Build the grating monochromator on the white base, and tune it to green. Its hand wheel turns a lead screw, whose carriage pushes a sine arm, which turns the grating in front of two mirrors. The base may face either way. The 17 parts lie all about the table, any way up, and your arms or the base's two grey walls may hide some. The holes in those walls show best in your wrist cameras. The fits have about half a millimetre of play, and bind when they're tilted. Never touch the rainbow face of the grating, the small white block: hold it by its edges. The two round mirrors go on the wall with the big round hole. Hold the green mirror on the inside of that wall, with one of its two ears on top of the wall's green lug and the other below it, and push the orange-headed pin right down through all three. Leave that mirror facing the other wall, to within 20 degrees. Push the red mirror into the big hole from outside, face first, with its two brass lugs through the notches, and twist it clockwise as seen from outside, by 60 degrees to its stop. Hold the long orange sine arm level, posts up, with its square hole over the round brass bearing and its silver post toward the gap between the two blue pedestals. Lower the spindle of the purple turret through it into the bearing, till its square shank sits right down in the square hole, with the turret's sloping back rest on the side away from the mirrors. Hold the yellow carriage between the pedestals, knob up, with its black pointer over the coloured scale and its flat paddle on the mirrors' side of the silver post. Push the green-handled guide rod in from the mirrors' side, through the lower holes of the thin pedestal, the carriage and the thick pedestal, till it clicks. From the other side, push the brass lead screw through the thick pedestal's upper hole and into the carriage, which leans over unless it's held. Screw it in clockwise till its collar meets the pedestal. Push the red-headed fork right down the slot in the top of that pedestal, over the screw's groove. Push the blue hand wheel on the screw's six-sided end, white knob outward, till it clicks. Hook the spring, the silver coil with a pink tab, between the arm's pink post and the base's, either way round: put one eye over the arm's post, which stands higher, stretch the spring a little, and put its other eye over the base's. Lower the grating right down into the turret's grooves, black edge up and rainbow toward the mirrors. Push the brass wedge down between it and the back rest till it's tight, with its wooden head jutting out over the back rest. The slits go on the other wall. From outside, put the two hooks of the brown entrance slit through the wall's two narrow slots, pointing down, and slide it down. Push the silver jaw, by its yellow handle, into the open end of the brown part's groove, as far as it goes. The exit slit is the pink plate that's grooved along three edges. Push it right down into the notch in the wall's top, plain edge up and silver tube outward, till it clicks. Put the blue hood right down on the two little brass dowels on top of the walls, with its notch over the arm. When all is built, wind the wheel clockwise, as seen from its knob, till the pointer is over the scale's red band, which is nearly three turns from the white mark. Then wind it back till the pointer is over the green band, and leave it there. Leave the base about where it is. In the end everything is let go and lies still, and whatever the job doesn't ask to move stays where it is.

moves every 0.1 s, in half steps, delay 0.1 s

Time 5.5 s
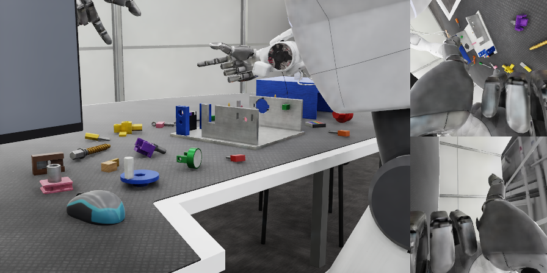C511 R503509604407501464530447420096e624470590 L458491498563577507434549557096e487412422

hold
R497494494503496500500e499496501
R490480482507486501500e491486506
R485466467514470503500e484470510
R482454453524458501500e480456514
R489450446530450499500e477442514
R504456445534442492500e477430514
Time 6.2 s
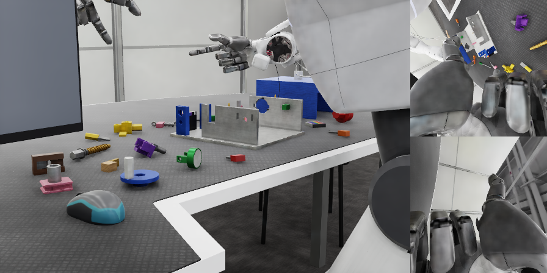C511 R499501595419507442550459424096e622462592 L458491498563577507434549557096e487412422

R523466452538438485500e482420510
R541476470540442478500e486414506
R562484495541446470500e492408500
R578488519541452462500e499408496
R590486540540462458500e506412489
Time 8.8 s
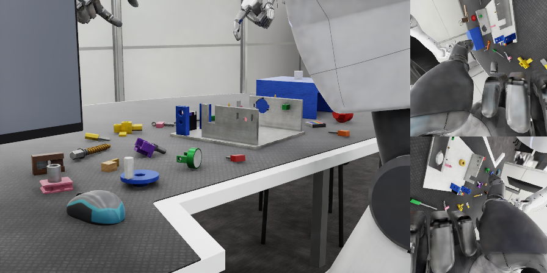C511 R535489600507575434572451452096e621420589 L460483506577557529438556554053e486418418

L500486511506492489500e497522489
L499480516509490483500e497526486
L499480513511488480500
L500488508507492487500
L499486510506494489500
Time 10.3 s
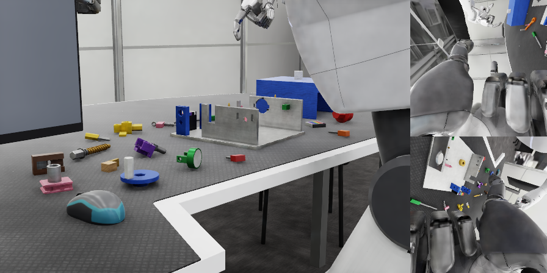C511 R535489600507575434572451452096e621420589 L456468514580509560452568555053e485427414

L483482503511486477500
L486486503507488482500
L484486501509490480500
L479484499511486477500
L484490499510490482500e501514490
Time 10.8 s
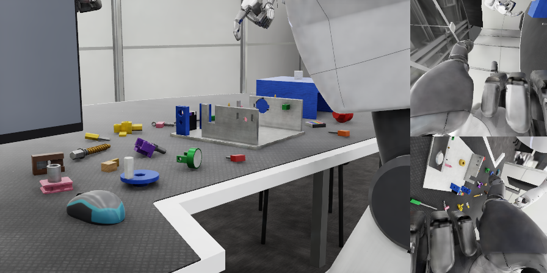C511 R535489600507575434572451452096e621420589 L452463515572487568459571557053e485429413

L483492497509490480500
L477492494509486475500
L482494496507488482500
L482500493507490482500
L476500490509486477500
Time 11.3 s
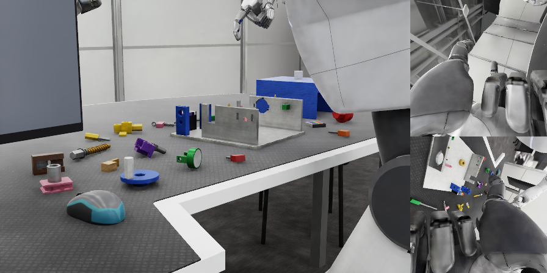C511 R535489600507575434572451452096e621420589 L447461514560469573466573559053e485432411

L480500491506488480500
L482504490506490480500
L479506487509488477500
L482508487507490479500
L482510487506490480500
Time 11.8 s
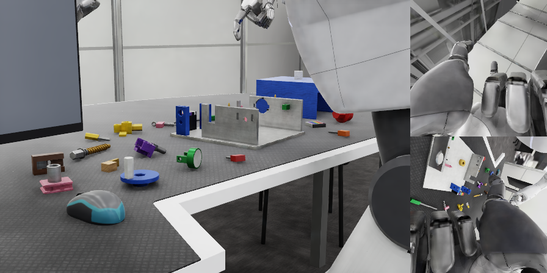C511 R535489600507575434572451452096e621420589 L441461511544453576474575561053e486434409

L482514487504488479500
L482516484504488479500
L483516483504490479500
L484520484504490479500
L486520486503490480500
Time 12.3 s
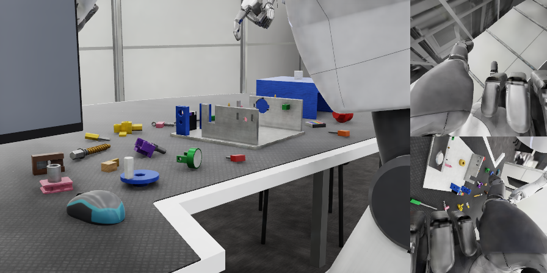C511 R535489600507575434572451452096e621420589 L436464507526442577483576563053e487437407

L489516489503492486500
L492516489503492486500
L492520486503492483500
L490524484501492482500
L492522486501492484500
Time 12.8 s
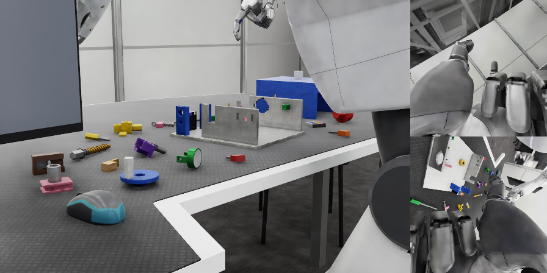C511 R535489600507575434572451452096e621420589 L433469503511437577489576564053e488439405

L494522486501494484500
L494524486503494483500
L494526486501492482500
L496526484500492483500
L497518489500496489500
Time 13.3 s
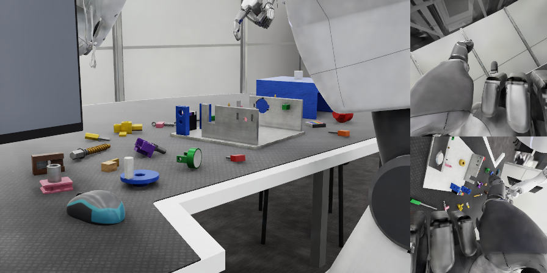C511 R535489600507575434572451452096e621420589 L432475500496435576497576565053e489441403

L499518490501496490500
L500522489503494486500
L500526486501494484500
L499526487500494483500
L500522489500494486500
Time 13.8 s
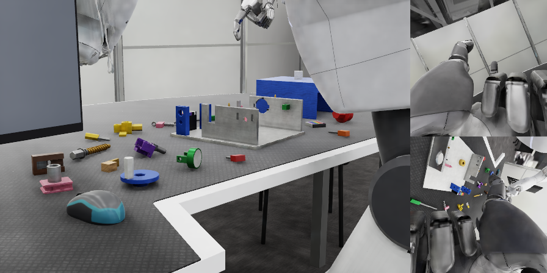C511 R535489600507575434572451452096e621420589 L431480496484435574502575566053e491443401

L503522489501496487500
L503524486501496484500
L504526487500494483500
L504526487500494483500
L503520489501496487500
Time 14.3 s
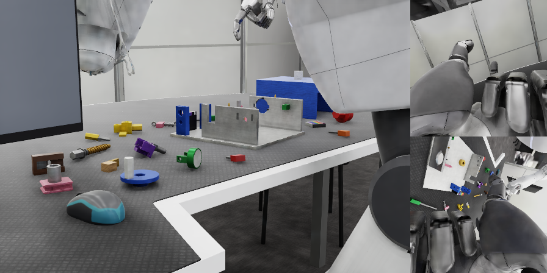C511 R535489600507575434572451452096e621420589 L432486493471438573510574567053e493445398

L507518487501496484500
L510520484501494482500
L510520482501492482500
L509516486500494483500
L513512484501494482500
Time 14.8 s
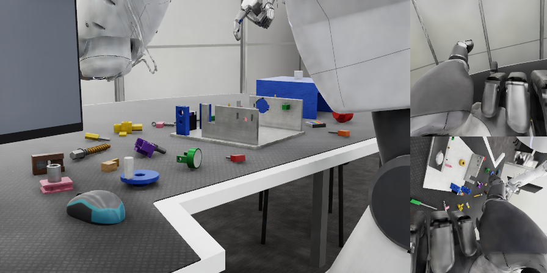C511 R535489600507575434572451452096e621420589 L434491489459442570517571568053e499450392

L518510482503494477500
L520512480501494476500
L513508487501496484500
L514506489501496484500
L520506489501496482500
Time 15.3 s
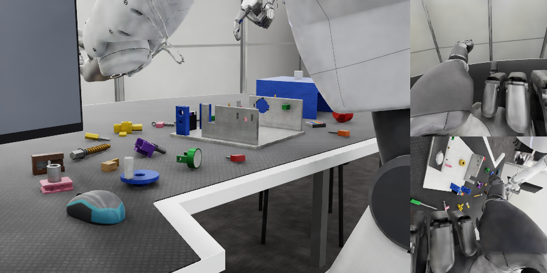C511 R535489600507575434572451452096e621420589 L437493485446450567526566570053e509456386

L521510485501494479500
L518508487501496482500
L520508489501496484500e514486489
L523510489503496483500e511480489
L525512489501496482500
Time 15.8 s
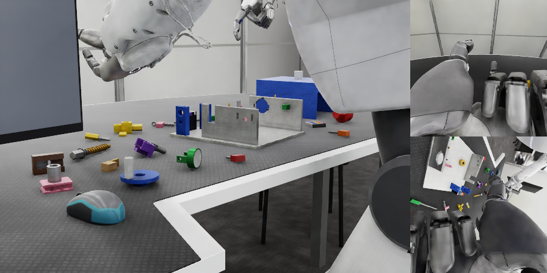C511 R535489600507575434572451452096e621420589 L443495482435458564533560573053e516457382

L525510489501496482500
L514506492500498489500
L514508494500498489500e499478496
L523512494503496486500e497472497
L527514493501498484500
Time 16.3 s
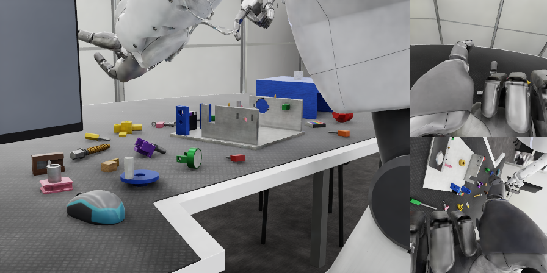C511 R535489600507575434572451452096e621420589 L448497480428467561538554575053e519454379

L524512493501498484500
L521512493501496484500
L521514493501496487500e499478499
L524514493501498487500e493472499
L527516496501498484500
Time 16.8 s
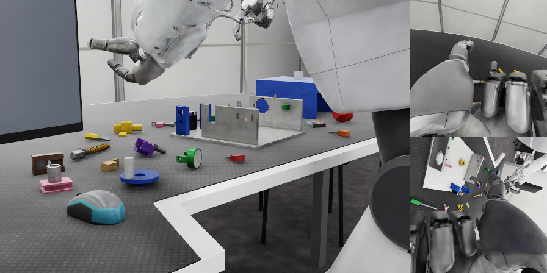C511 R535489600507575434572451452096e621420589 L454501478423475558543548577053e521450378

L524514496503498486500
L524516496503498486500
L520512497503498489500e492478503
L518512496501498490500e486474503
L524516499500500489500
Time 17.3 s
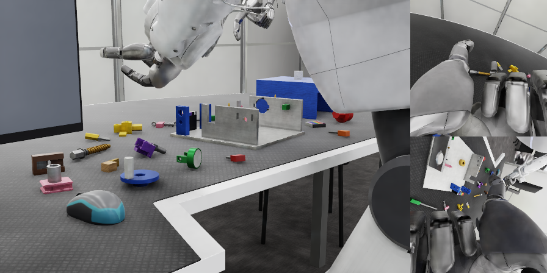C511 R535489600507575434572451452096e621420589 L459504477419483556546541579053e522447378

L524516499501498487500
L523518497503498486500
L524518496503498489500e487484504
L525516497503498489500e484480507
L517512500501500490500
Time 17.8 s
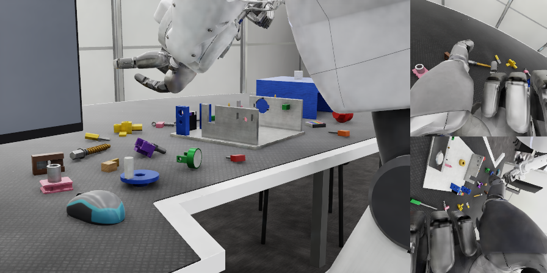C511 R535489600507575434572451452096e621420589 L465509476416491554549534580053e521444378

L514512500501498493500
L520516500501498490500
L524518499503498489500
L524518499503498489500e483488508
L521518499503498489500e479486510
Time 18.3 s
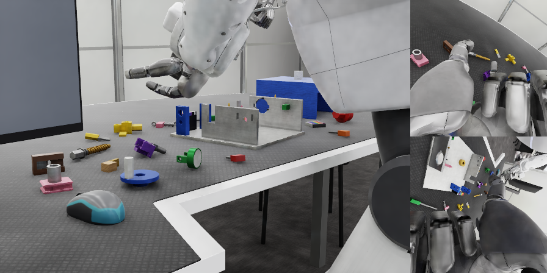C511 R535489600507575434572451452096e621420589 L470513475415497552550529582053e519443379

L523520500503498489500
L523518500503498489500
L521516501503500489500
L520518500503498492500
L521520499503498492500
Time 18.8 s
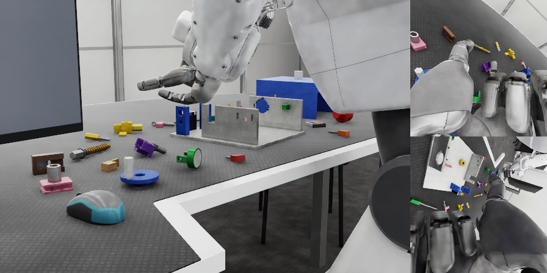C511 R535489600507575434572451452096e621420589 L475517475414504551550522584053e515442380

L521520501503498489500
L521520501503498489500e476498513
L521520501503498492500e476500513
L523520500501498490500
L516514501503500492500
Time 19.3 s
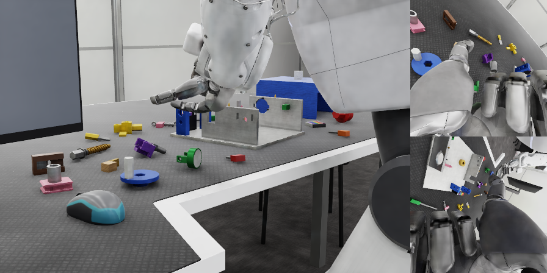C511 R535489600507575434572451452096e621420589 L481523475413511549550516585053e511442383

L516516501504500493500
L518520501503498492500
L520520503501498490500
L520520503503498492500
L518520501504498490500
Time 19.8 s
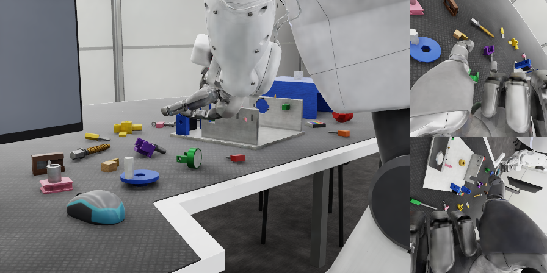C511 R535489600507575434572451452096e621420589 L485528475414517548550510586053e507444385

L518520501504498490500
L520520503503498492500
L520518503503498492500
L517518503503498492500
L517522503503498492500
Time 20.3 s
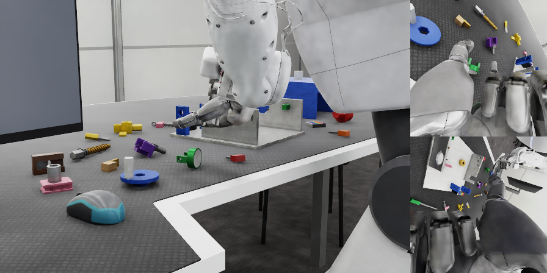C511 R535489600507575434572451452096e621420589 L490533475414522546548503588053e501446390

L518522501504498490500
L518520501503498489500
L516518501501498490500
L513516501503500492500
L513516501503500494500
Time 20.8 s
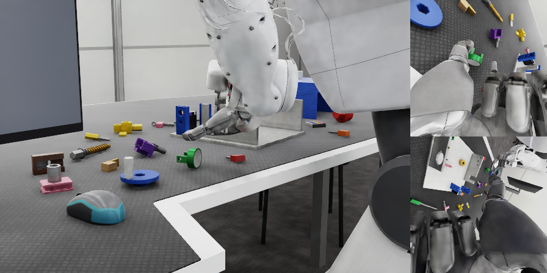C511 R535489600507575434572451452096e621420589 L494539475415528545546497589053e495449397

L513514501503498494500
L513512501501498493500
L508512500
L504510501
L506510503
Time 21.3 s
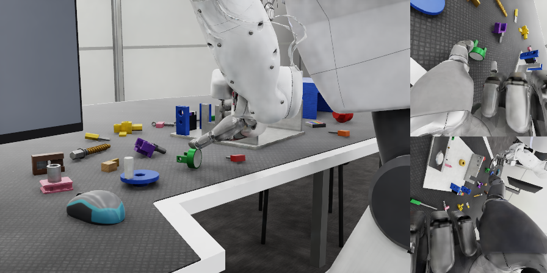C511 R535489600507575434572451452096e621420589 L496542475416531545545494589053e491452401

L507510501
L507510499
L506508500
L506508500
L506508500
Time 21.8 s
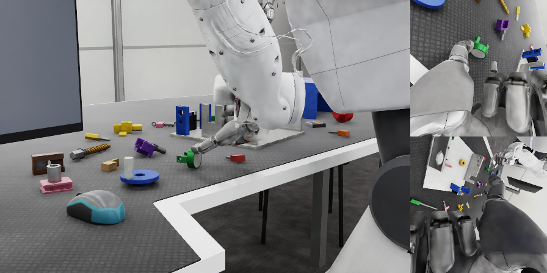C511 R535489600507575434572451452096e621420589 L497544475416531544545494589053e491454402

L506508500
L504508501
L504506501501500499500e507508493
L506506500e509508492
L507510496
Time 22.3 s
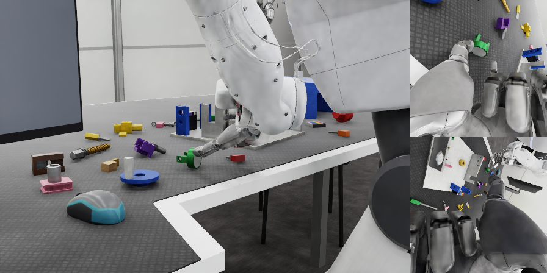C511 R535489600507575434572451452096e621420589 L498546476416531545545493589053e492456402

L506510500
L503506500
hold
hold
hold
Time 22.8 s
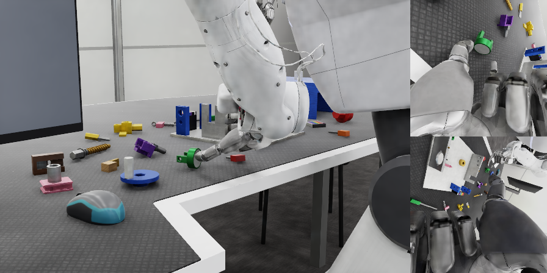C511 R535489600507575434572451452096e621420589 L499548475416532544545493589053e492458402

hold
L494502506
L489506508
L487506507
L490504507
L490504507
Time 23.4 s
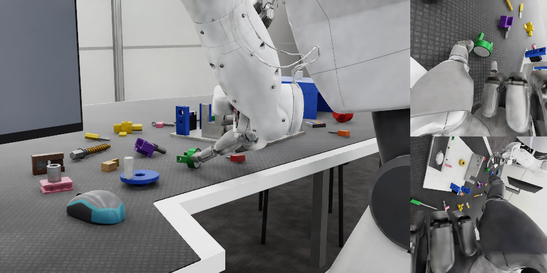C511 R535489600507575434572451452096e621420589 L497549477416532545545493589053e492458402

L491506506e509504492
L491504506e511504489
L496508499497498497500
L494504503
L494504503
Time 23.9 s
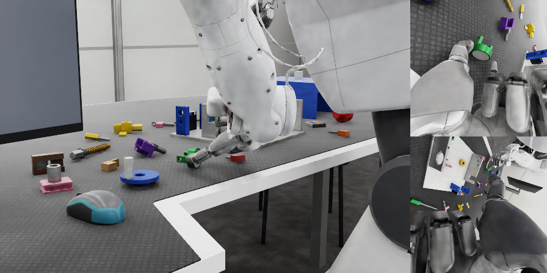C511 R535489600507575434572451452096e621420589 L495550478416532544544493589053e493459401

L493504504
L493504504
L493504504
L493504504
L497502503e510504490
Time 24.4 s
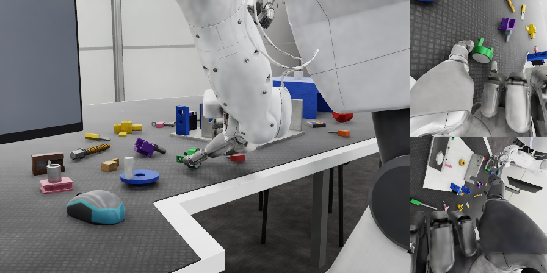C511 R535489600507575434572451452096e621420589 L493551479416532544544493589053e493459401

L497502503e511504489
L497506497
L493504501
L493504504
L497502503
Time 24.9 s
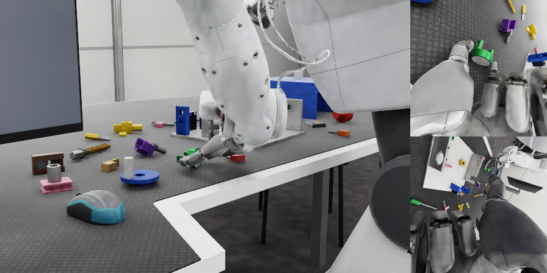C511 R535489600507575434572451452096e621420589 L491551480416532544544493589053e494460400

hold
hold
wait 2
L500500500500500500471
L500500500500500500471
L500500500500500500491
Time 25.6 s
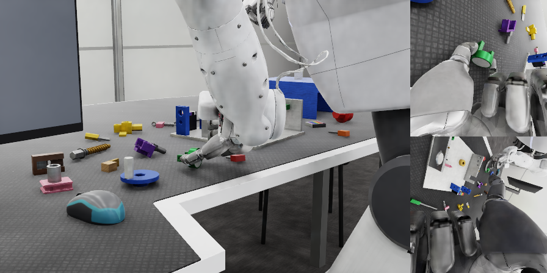C511 R535489600507575434572451452096e621420589 L491551480416532544544493589036e494460400

L500500500500500500491
L500500500500500500491
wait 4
L500488500
L500476500
L497472500
L497480500
